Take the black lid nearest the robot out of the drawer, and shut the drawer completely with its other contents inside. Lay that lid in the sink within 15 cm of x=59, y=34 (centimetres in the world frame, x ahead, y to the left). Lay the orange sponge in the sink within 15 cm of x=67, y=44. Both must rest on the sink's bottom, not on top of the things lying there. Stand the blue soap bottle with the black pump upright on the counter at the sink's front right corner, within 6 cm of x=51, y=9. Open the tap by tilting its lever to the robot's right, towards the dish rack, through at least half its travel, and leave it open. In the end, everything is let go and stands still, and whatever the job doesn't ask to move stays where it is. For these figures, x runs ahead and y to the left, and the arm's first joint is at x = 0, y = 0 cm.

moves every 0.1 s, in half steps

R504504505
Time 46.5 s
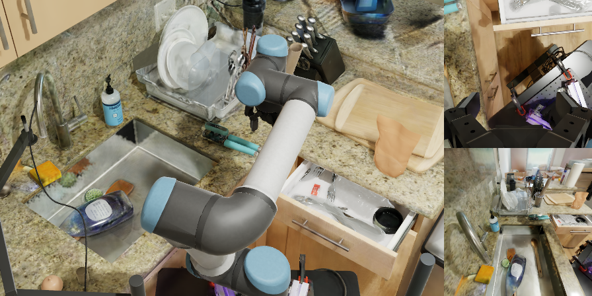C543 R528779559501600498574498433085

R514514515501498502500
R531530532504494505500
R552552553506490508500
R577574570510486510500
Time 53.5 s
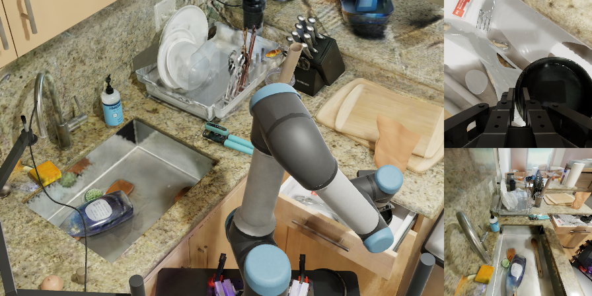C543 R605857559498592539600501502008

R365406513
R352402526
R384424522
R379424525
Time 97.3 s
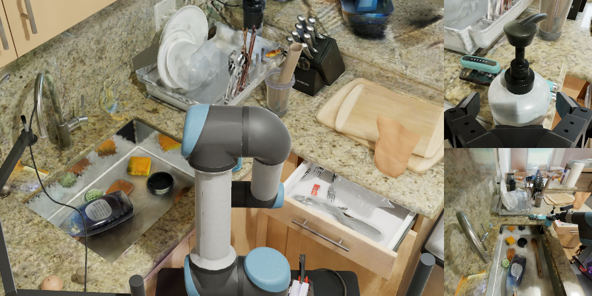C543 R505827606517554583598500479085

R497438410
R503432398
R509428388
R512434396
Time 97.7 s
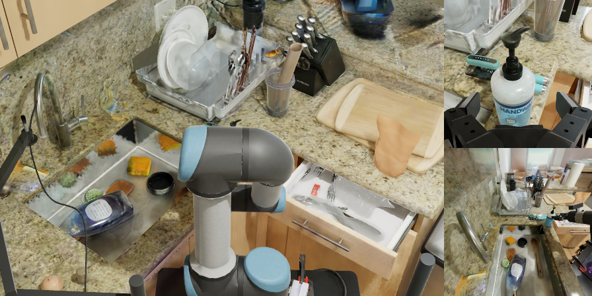C543 R505819595517554582598500479085

R512442406
R510460433
R505476456
R504488475
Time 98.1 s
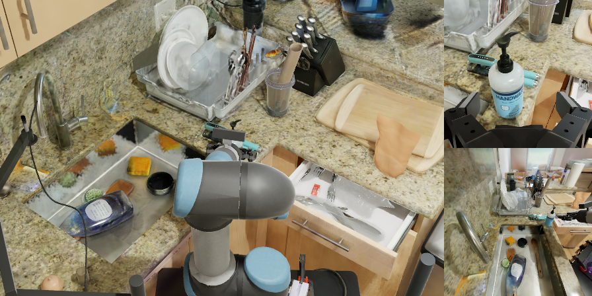C543 R506812585517554582598500479085

R502496489
R501500494
hold
hold
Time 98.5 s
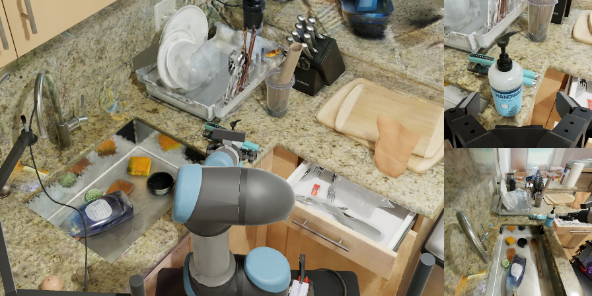C543 R507812584517554582598500479085

hold
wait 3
R508506501499502498500
R535528504490506497500
R574560502478512497500
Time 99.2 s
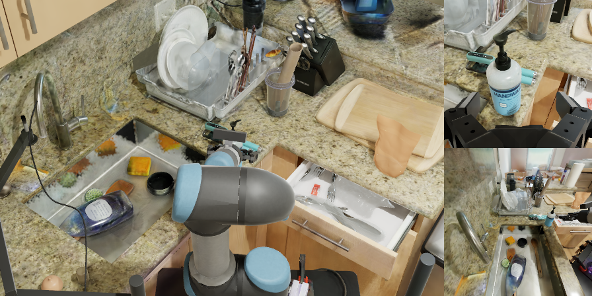C543 R507812584517555582598500479085

R619600499462520496500
R661638485449528498500
R694668462435534503500
R658638461448528504500
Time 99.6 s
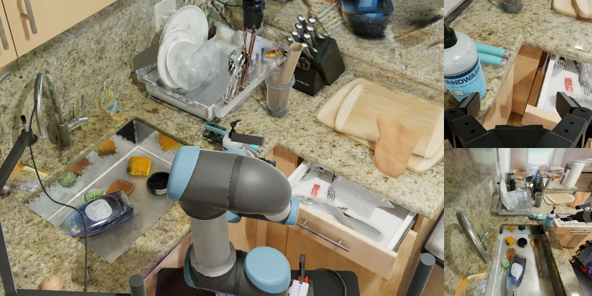C543 R522825583525567570596494471085

R668650437441532511500
R670660410439534518500
R676674381433538527500
R636640398446530525500
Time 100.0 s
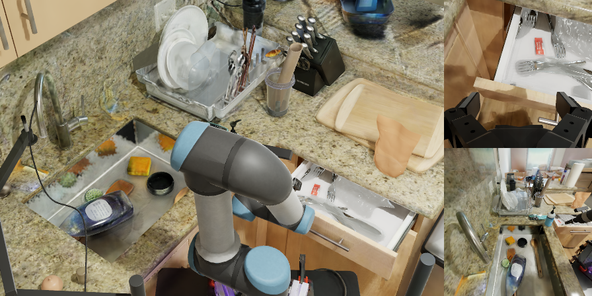C543 R546846574530585544590490459085

R623638381447532532500
R602630369452532539500
R587628360455532544500
R570616360461530544500
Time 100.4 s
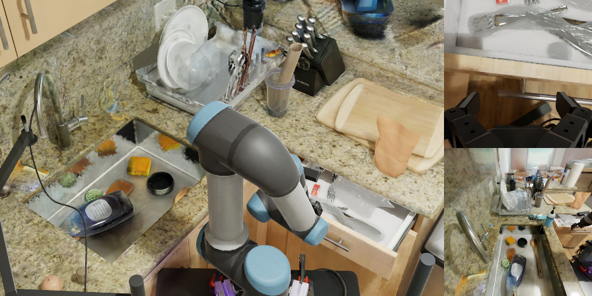C543 R560862559521596521586493449085

R551596377468526541500
R531570407477520532500
R517546440487514522500
R508526464492508513500
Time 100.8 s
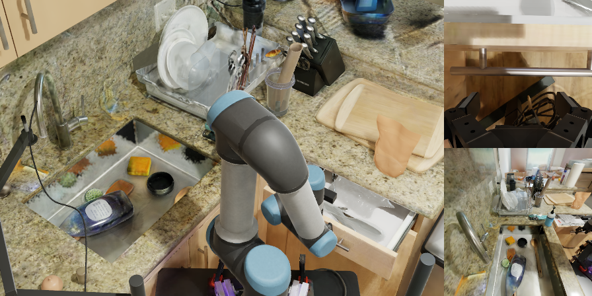C543 R565871546508599509581499441085

R504514482496504508500
R501508492
R499504496
hold
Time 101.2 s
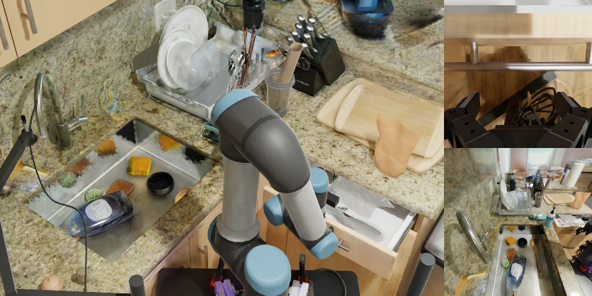C543 R565873545506600508580500440085

hold
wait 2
R505510506
R508518511
R512528516
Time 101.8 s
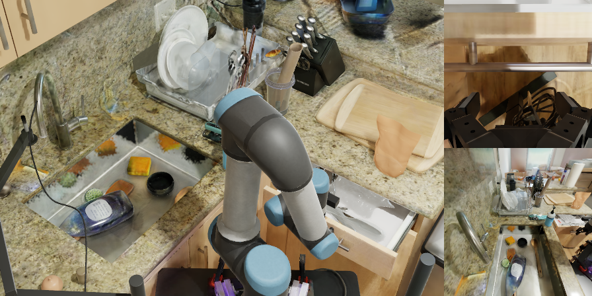C543 R565874545505600508580500440085

R514534519
R517532522502500496500
R519528526
R521520532504500495500
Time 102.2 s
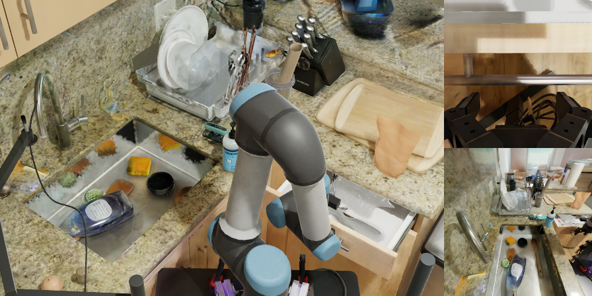C543 R567878547506599508580500440085

R524514535506500495500
R526508538506500495500
R527504540508500494500
R530502540508500494500
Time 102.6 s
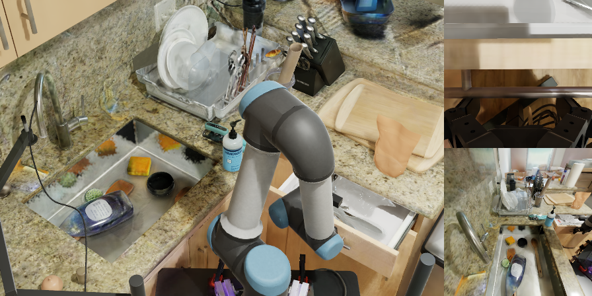C543 R570879551508599510580500440085

R531500542510500493500
R531500542510500493500
R530500543510500493500
R530498543510500493500
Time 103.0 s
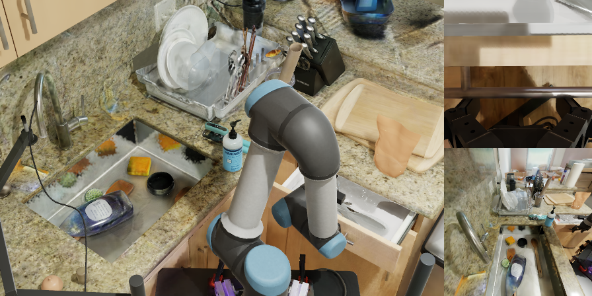C543 R573879556510599514580500440085

R530498543510500493500
R530498543508500494500
R530498543508500494500
R531498544508500494500
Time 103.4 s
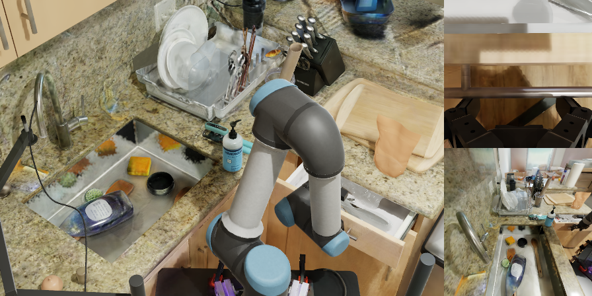C543 R577880560512598517580500440085

R531498544508500491500
R531498544508500491500
R530498543510500493500
R530498543510500493500
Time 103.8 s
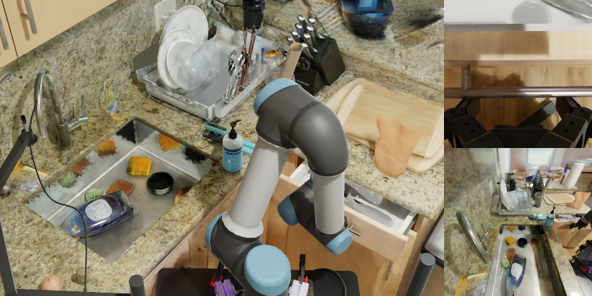C543 R581880565515597520580500440085

R530498543510500493500
R530498543510500493500
R530498543510500493500
R530498543508500494500
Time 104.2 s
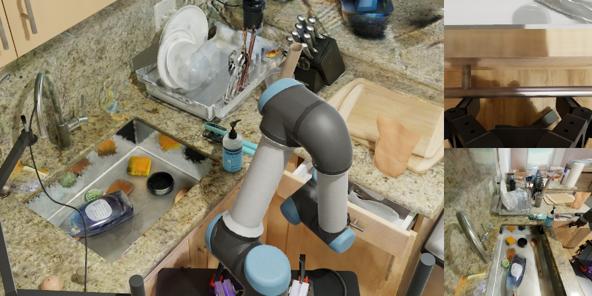C543 R584880570518596524580500440085

R530498543508500494500
R531498544508500494500
R531498544510500493500
R531498544510500493500
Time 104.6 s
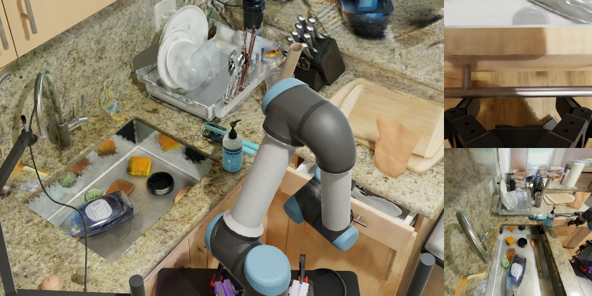C543 R588880575520594527580500440085

R530498543510500493500
R530498543510500493500
R530498543510500493500
R530498543510500493500
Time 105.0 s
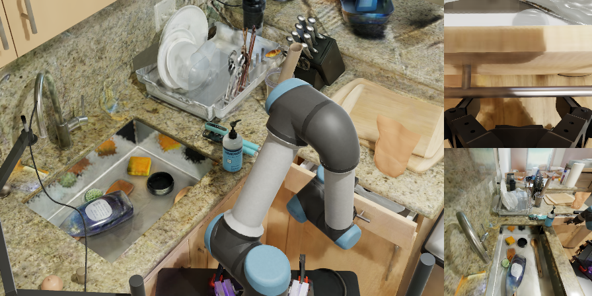C543 R591880579522593530580500440085

R530498543508500494500
R530498543508500494500
R530498543508500494500
R530498543510500493500
